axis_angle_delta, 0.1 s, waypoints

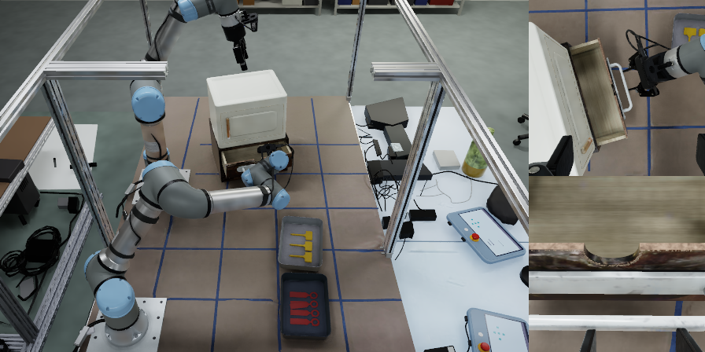R 500 317 160, -17 61 -77, 96 27 0, 59. L 426 336 692, 26 0 -97, -1 -100 0, 87. Camera 496 -1158 1490, 0 74 -68, 100 0 0

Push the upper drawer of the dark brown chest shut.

right position: -3.4 8.1 -0.3; rotation: 0.88 0.43 -0.20 0.4; gripper: 5.8
left position: 0.1 0.0 0.0; rotation: -0.84 0.54 -0.02 0.3; gripper: 8.7
